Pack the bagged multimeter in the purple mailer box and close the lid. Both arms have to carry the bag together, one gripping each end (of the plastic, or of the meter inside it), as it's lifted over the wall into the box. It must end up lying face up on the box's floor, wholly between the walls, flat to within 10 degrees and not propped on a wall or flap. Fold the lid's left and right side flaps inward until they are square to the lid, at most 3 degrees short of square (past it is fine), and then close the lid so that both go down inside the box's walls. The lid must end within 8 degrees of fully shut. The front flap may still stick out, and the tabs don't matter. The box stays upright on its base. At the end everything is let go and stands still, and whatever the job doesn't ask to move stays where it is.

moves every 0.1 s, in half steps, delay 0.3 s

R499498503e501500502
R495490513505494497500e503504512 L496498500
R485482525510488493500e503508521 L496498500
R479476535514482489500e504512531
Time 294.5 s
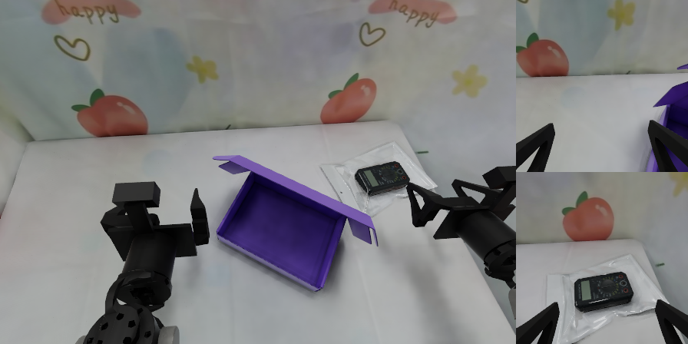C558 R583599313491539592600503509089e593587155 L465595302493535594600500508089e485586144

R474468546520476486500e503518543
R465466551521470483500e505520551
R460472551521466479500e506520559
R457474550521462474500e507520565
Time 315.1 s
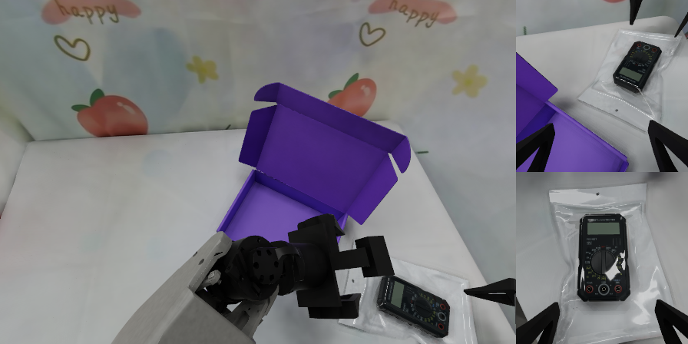C558 R590619257448581527545499589088e618571135 L541605276577563512506511401089e434584184

Re479508502 L564512504497532517500
Re474510501 L559516502498530519500
L550516502499526516500
R502500504 L539510503501520511500
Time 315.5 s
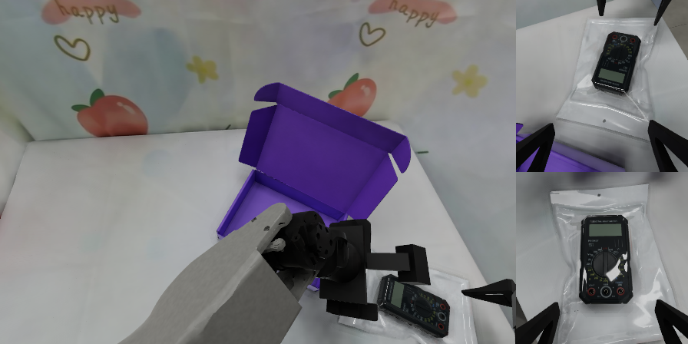C558 R589619257448581526545500589089e617571135 L551610274568573493482507402089e437585202

R505500502 L528514502501514506500
L521516497499512507500
Re471508501 L518518491498510505500
Re470510501 L517512494500508504500
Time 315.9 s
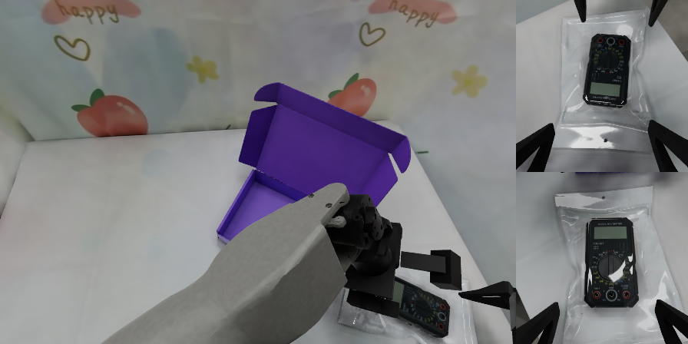C558 R588619256447581526545501589089e614572135 L559613273558580481465503406089e443585216

R496500502 L514508497500506504500
L513506498500506504500
L513506498501506502500
Re476506501 L513508496499508503500
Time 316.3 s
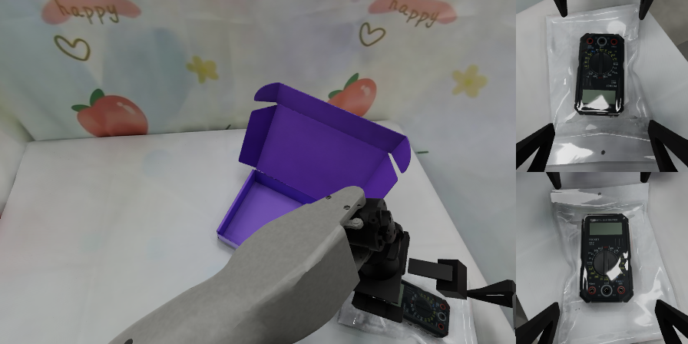C558 R589619257448581527545500589089e611573135 L562617271553582476459500409089e446585219

Re471508501 L512508497499506503500
L507502501
L505498502
hold
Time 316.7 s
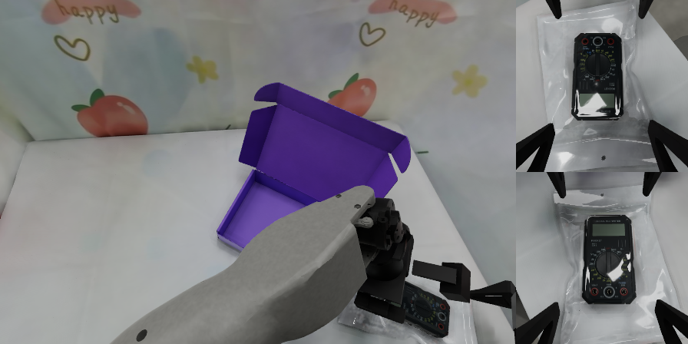C558 R589619257447581526544500590089e610573135 L563619270550583473456498410089e448585221

hold
hold
L503498501
hold
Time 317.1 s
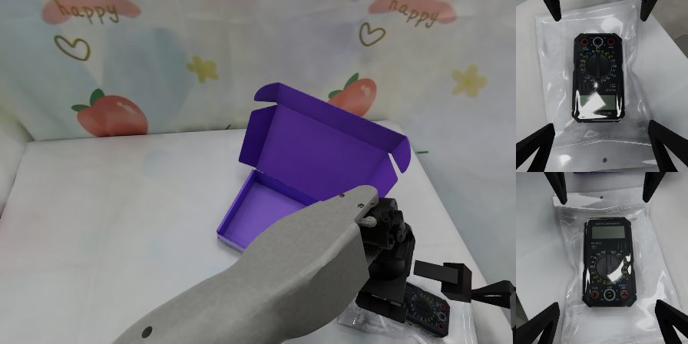C558 R588619257447581526545500589089e608574135 L564619270549583473455498411089e449585222

hold
R495516504 L511516499
R493530508 L516532497
R493536508 L519536493
R489524505 L513522494
R491518504e477510507 L508520494
